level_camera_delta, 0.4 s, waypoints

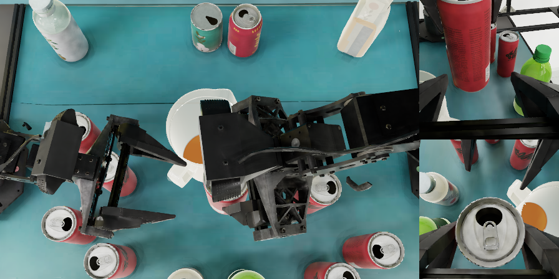R 15 505 93, -56 83 -8, -15 -1 99, 55. L -54 535 91, 96 21 -17, -17 -1 -98, 65. Camera 807, -1 96 28, 100 1 0

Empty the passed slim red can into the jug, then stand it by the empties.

R490491490499500501488 L500500501500500500500
